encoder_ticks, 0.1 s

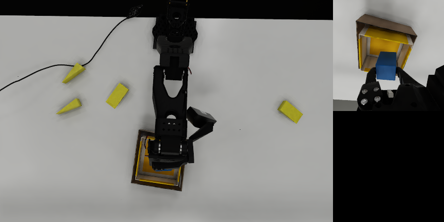R joints -3 27 -45 90 -81, 281 9 110, 30 2 -95, -16 99 -3, 34. Camera 184 -2 738, -2 0 -100, -11 99 1
2012,2360,1538,3070,1127,34

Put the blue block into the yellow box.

2030,2439,1542,3043,1120,28
